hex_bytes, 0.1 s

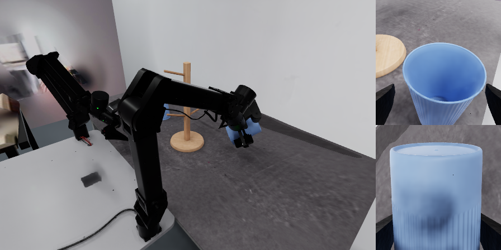R 198 412 637, 40 73 56, 20 52 -83, 75. L -225 451 686, 86 36 -37, -39 -4 -92, 87. Camera 554, 0 52 86, 100 0 0

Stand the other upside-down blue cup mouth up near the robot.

7977EF7B580379B86D43A7EE78B77E81582A7FB000
